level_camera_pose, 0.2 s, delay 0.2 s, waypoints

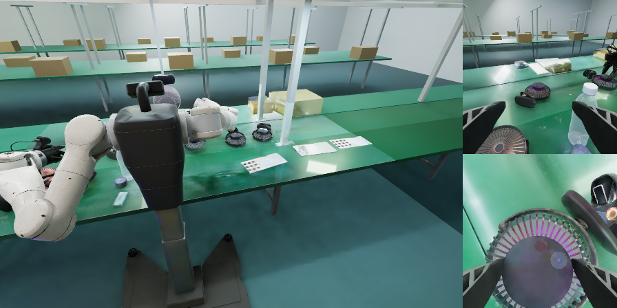R -251 731 1309, -33 94 7, 23 0 97, 77. L -739 531 850, 13 26 96, 99 -1 -13, 82. Camera 813, 0 55 84, 100 -1 0
R437683577467594507523500597077 L315633463513526596599499487082

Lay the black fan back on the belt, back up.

R436688581467594508523500597035
